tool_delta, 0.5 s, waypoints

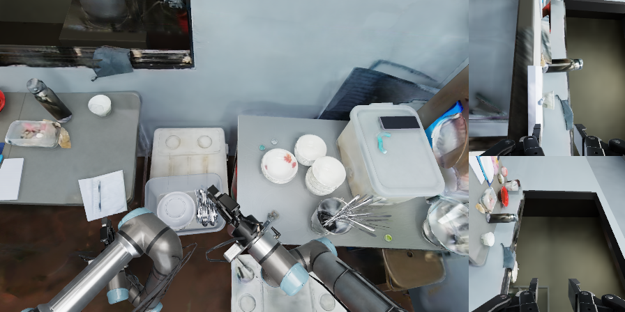R -2 740 263, -69 0 73, 0 -100 0, 39. L -452 1237 300, -31 -9 95, 1 -100 -10, 42. Camera 1143, 7 89 46, 100 -8 0

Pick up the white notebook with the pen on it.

R500500500500500500499 L501470511500500500499
